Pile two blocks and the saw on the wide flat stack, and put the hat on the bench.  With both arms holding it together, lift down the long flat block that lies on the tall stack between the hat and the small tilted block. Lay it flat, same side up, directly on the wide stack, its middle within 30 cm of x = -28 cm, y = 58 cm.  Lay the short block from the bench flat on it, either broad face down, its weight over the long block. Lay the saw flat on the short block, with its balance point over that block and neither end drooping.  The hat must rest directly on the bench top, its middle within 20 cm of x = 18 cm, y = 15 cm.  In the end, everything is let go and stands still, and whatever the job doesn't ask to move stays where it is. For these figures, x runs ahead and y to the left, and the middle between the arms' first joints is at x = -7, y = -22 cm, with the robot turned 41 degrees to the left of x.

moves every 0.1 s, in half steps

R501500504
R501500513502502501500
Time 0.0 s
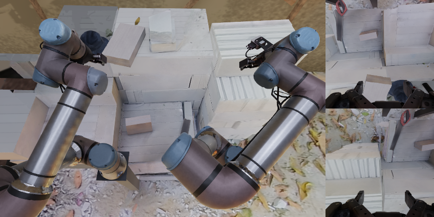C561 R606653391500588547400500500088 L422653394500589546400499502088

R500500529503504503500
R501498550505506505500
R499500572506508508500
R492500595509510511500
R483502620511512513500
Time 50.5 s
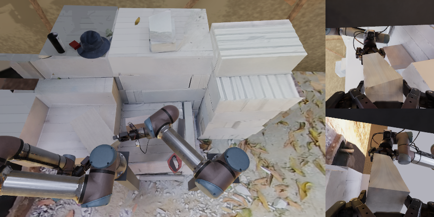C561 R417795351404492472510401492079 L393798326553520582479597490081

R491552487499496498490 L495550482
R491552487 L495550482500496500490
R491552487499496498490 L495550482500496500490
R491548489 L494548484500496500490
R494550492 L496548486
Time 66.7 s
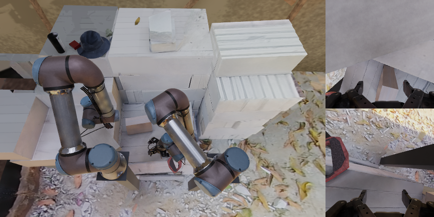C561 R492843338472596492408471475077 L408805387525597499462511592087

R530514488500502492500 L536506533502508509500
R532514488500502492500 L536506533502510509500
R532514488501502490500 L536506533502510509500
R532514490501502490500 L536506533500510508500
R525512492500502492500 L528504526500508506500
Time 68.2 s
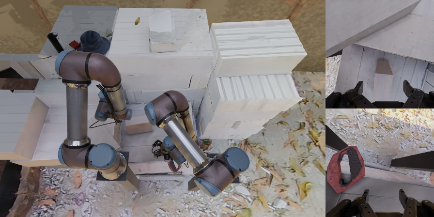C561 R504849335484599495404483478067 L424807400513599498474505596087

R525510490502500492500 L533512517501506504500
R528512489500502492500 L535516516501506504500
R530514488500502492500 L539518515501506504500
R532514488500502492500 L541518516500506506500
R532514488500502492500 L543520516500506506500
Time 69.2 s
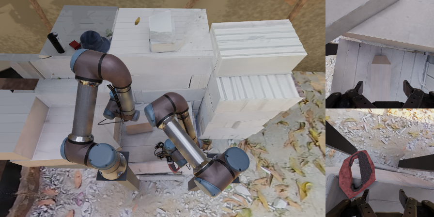C561 R512852333493600497402492479067 L435812405508600498479503598087

R532512488501502490500 L542526505499504502500
R532512488501502490500 L542526505499504502500
R532512488500502492500 L540526505
R530512490500502492500 L538526504501504504500
R528512489500500492500 L536524504
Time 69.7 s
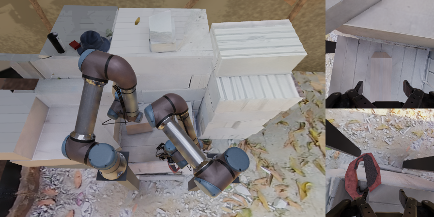C561 R516854332497600497402497480067 L441816406507600498481503598087

R525510490502500492500 L534522503
R521508493 L526516503
R517508492 L522516502
R515506492499500496500 L520514502
R515506492 L520514502
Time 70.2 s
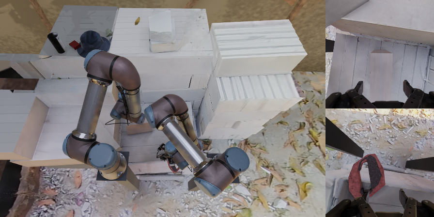C561 R519855331500600498402500480067 L445818406506600499482502598087

R514506494 L520514502499502502500
R514506494499502496500 L518514501
R514506494 L516514500
R512504493 L515512500
R510504493 L515512500
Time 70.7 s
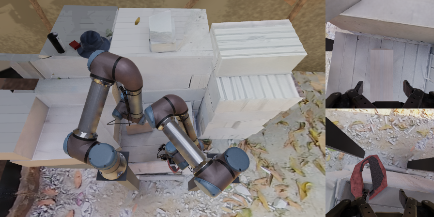C561 R520855331502600498402501481067 L448820406505600499482502598087

R510504494 L513510499
R508504494 L512510501
R508504494501500498500 L510508501
R507504496 L510508501
R507502496 L508508500
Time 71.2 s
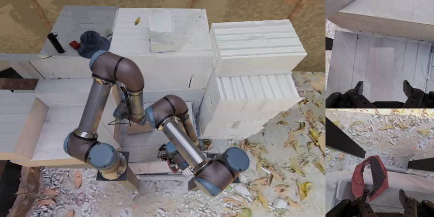C561 R521856331502600499402502481067 L450821407505600499483502598087

R507502496499500498500 L508508500
R507502496 L508508500
R507502496 L506506500499502502500
R507502496 L506506500
R507502496499500498500 L506506500
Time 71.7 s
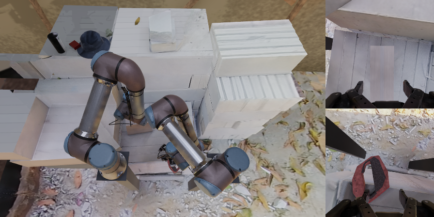C561 R522856331503600499402502481067 L451821407505600499483502599087

R507502496 L506506500
R505502495 L506508500
R505502495 L506508500
R505502495501500498500 L506508500
R505502495 L504506499
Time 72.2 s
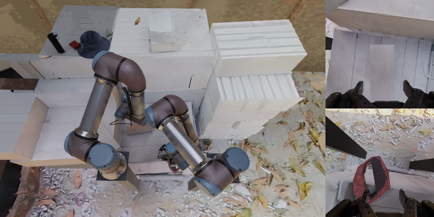C561 R523856330504600498402503481067 L452822407504600499483502599087

R503502497 L504504499
L502504499
hold
hold
hold
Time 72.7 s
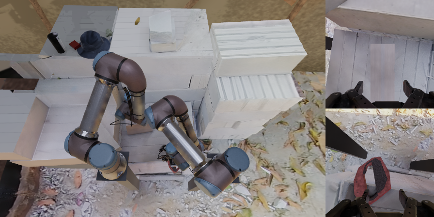C561 R523856330504600499402504481067 L452823407504600498483502599087

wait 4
R500512500500496500500 L501510502
R500524500500492500500 L503522503
R501536498500488500500 L505532504
R501544496500484500500 L505540504
R499546496498482499500 L507544504
R501538496498486499500 L505536504
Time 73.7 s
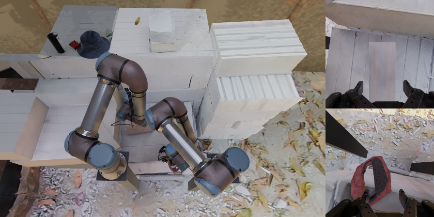C561 R523861330504600499403504476067 L453827407504600498483502599087

R501540496498488499500 L503532503
R501540496500492500500 L504530501
R501544496500492500500 L502528501
R501548496500494500500 L502530501
R502548499500494500500 L502530501
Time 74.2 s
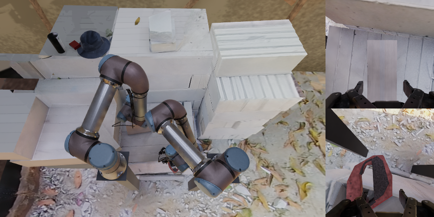C561 R523868329504600499404504471067 L454832407504600498483502599087

R502550499500494500500 L502530501
R502546499 L502528501
R502538499 L502532499
R502530499 L502534499
R502524499 L502536499
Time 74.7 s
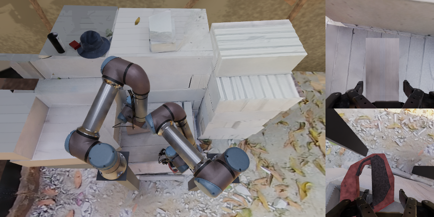C561 R523874329504600499405503469067 L454837407504600498483502599087

R502518499 L502536499
R502514499 L500534500
R502512499 L500532500
R502512499 L500528500
R502510499 L500526500
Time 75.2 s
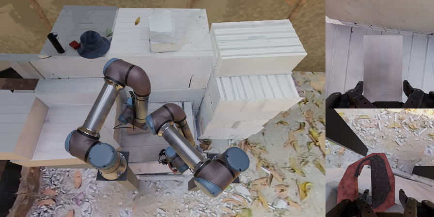C561 R523876329504600499405503468067 L454841407504600498483502599087

R502510499 L501524498
R502508499 L502522499
R502508499 L502520499
R502508499 L502518501
R502506499 L500518500
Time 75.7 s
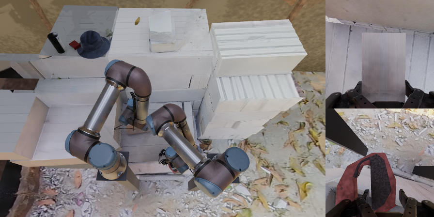C561 R523877329504600499405503468067 L454845407504600498483502599087

R502506501 L500514500
R502502501 L500510500500500500460
R502500501 L500506500500500500460
R502498501500500500494 L500504500500500500460
R502496501500500500494
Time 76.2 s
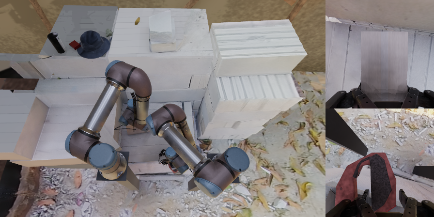C561 R523877329504600499405503468067 L454846407504600498483502599077

R500494500500500500488 L500498500500500500460
R500500500500500500488 L500500500500500500460
R500500500500500500491 L500500500500500500460
R499500502500500500494 L501502502500500500460
L501502504500500500460
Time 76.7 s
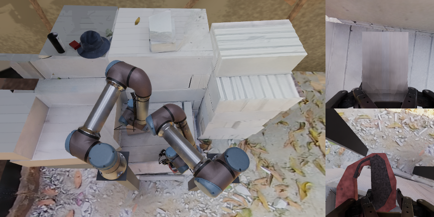C561 R523877329504600499405503468055 L454846406504600498483503599074

L501502502500500500460
L501500502
L499498502
L501498502
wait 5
R500498500
R501498498
R501496498
R501494498
R501494496500500500493
R501494498500500500493
R501494498500500500460
R501492498500500500460
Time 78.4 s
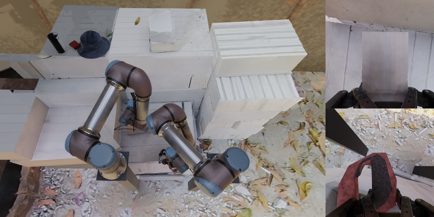C561 R523876329504600499405503468050 L454846407504600498483503599074

R499494498500500500460
R501492498500500500460
R499492498500500500460
R501494498500500500460
R501494498
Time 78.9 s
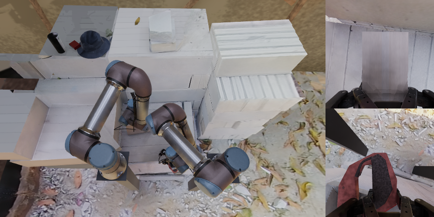C561 R523876329504600499405503468050 L454846407504600498483503599074

R501494498
R501492498
R501492498
R501494498
R501496498
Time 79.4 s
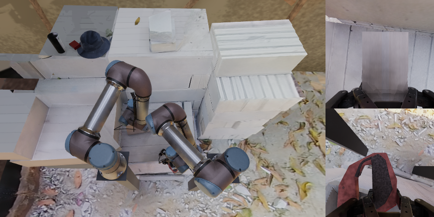C561 R523875329504600499405503468050 L454846407504600498483503599074

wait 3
R500492500 L502486501
R500484500 L504474501
R500478500 L506462502
R500474500 L508452502
R500478500 L508454502
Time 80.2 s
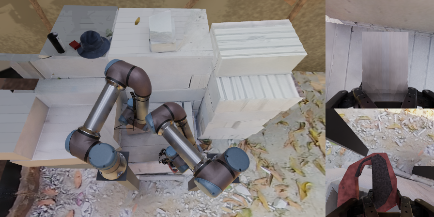C561 R523872329504600499405503468050 L455843406504600498483503599074

R500478500 L508452502499498498490
R500478500 L506452502
R500476500 L506448502497496497490
R500476500 L506446502495494496490
R500474500 L506446502494494498490
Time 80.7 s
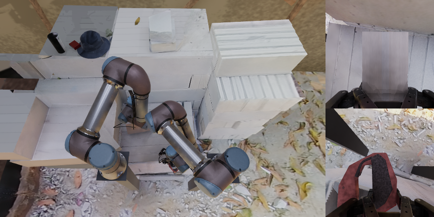C561 R523869329504600499405503468049 L455836406505600496482504598074

R500474500 L506444502494494498490
R500480500 L504454501494496498490
R500478500 L502454501491492495490
R499474502 L500454500487488494490
R498470501 L498450499483484493490
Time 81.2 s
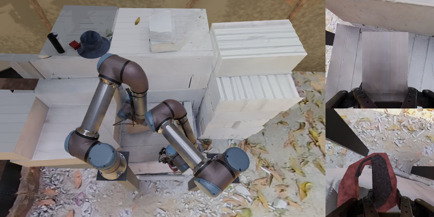C561 R523865329504600499405503468049 L455830406506599492479509597074

R498468501 L496448499481482493490
R500470500 L498452501483484493490
R500468500 L498450501481482493490
R500466500 L498450501481482493490
R499464502 L498448501479480492490
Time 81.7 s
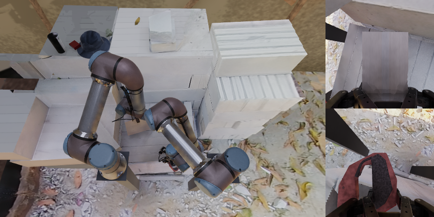C561 R523861329504600499405503468049 L455824405510598484471519594074

R499462502 L496446499477480492490
R499468502 L498454501481484493490
R499466504 L498454499481482493490
R499464504500498500490 L496452501481482493490
R496462505 L496450499479480492490
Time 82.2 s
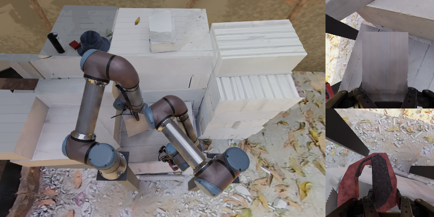C561 R523855329504600499405503468049 L454817405516595473463531588074

R496458507 L496446499479480492490
R496466505 L498454501483484493490
R496464507 L494456498484484491490
R495464509499498498490 L492456498484482491490
R495460511 L490456497482480489490
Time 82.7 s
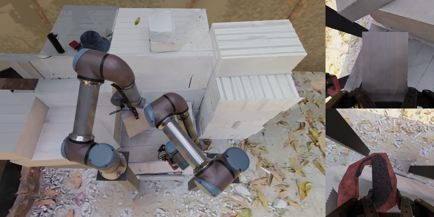C561 R522849330504600499405503468049 L453811404522591466456540580074

R494458513 L489454495480480488490
R495462511 L490460497484482489490
R495462511500496500490 L487462494484482489490
R492462512 L485464494485482487490
R491460516 L482464491485482487490
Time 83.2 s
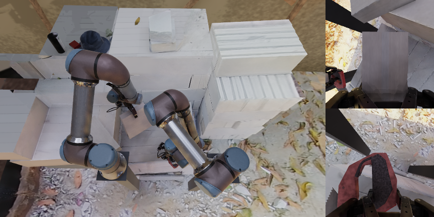C561 R521843332504600499406504466049 L451806403530587460451550572074

R491458518500496500490 L480464490485480486490
R491460518 L480466490485482486490
R490460520 L478468490487482486490
R490460520500496500490 L476470489488482484490
R488460522 L474472489490482485490
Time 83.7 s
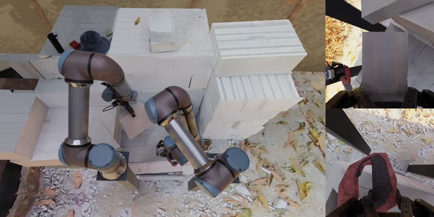C561 R519837335504600499407504465049 L447802401540581457449558563074

R487458523501494498490 L472472488490480485490
R487458523 L472474488490480483490
R490466520 L478476490492484485490
R491466518 L478478490492484485490
R488466520498496499490 L476478489492484485490
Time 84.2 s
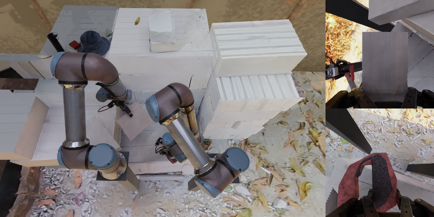C561 R517831338505600499407504463049 L443799399549576457448565555074

R488464520 L475478487490484485490
R487462523498494499490 L473476486490482485490
R487460523 L471476486490482485490
R490468520 L477480487491484487490
R488466520 L477480487491484487490
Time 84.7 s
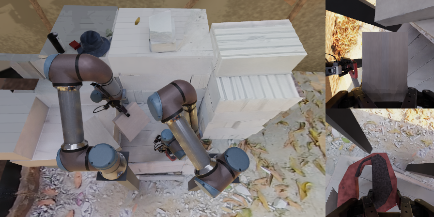C561 R515825341505600499408504460049 L439797397558570458448571547074

R488466520500496500490 L475480487492484485490
R488464522 L473480486490484485490
R487462523500496500490 L471478486490482483490
R487460525500496500490 L471478486490482483490
R490468520 L477480487492484485490
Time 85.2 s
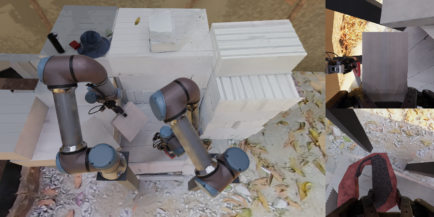C561 R514820344505600499409504459049 L435795395566564460450577540074

R488466522501496498490 L477480487491484487490
R488466522 L477480487491484487490
R485464523501494498490 L475480487490484485490
R483462524 L473478486490482485490
R483460524500494500490 L471478486490482483490
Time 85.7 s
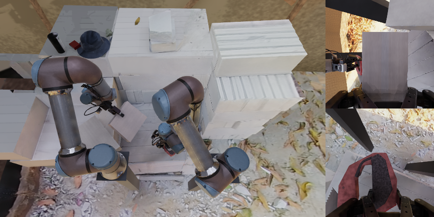C561 R512814347506600499410505457049 L431792393574556463453582531074

R486468521 L477480487491484487490
R484468520500494500490 L475482487492484485490
R482468520 L475480487492484485490
R478464519500494500490 L471480486492482485490
R476462520500494500490 L469480485490482485490
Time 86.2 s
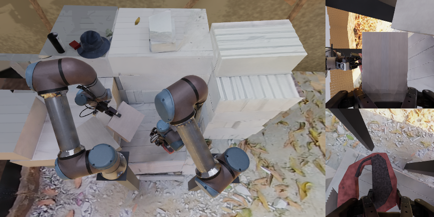C561 R510810349506600499411505455049 L427790391580550466456586525074

R476462520500494500490 L469478485490480485490
R481468517 L474482489491484487490
R479470517500494500490 L471484486493484488490
R477470516500494500490 L469484485493484488490
R475468516500492500490 L465486484494482486490
